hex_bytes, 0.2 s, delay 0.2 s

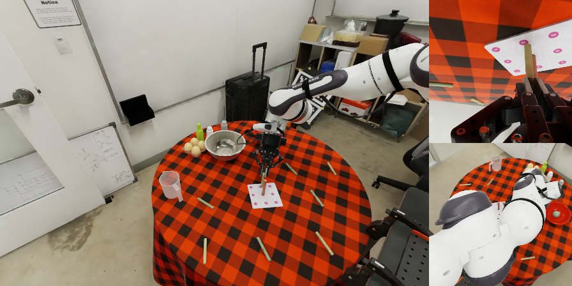R 175 634 581, -25 72 -65, 92 -3 -38, 8. Camera 709, -3 62 78, 100 4 0

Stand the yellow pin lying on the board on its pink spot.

7FD8048008068057FFFFF
